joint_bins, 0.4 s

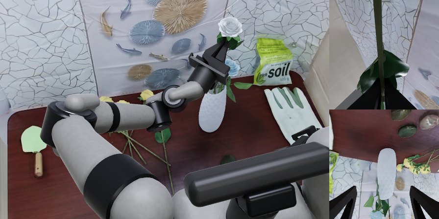R joints -74 92 -124 -114 -122 16 -3, 237 -284 192, 63 29 -72, -41 91 0, 69. L joints -68 15 -103 -82 -134 57 -39, 445 -168 410, 57 -73 37, 76 64 9, 4. Camera -166 165 1138, 53 -15 -83, -28 -96 0

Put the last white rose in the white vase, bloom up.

128 128 128 128 128 128 128 198 145 102 104 177 128 157 120 0
